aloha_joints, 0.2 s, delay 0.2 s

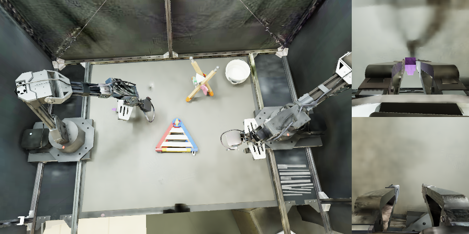R joints 29 -29 51 -6 60 28, -94 -275 126, -2 17 -99, 100 9 0, 33. L joints 19 10 33 14 70 19, 130 254 42, 7 42 -91, -99 10 -3, 15. Camera -283 1 1022, 34 -1 -94, -5 -100 -1
[0.329, 0.177, 0.578, 0.244, 1.226, 0.331, 0.23, 0.513, -0.502, 0.882, -0.105, 1.051, 0.486, 0.51]

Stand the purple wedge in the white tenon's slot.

[0.325, -0.034, 0.627, 0.176, 1.124, 0.360, 0.00, 0.513, -0.502, 0.882, -0.105, 1.051, 0.486, 0.52]
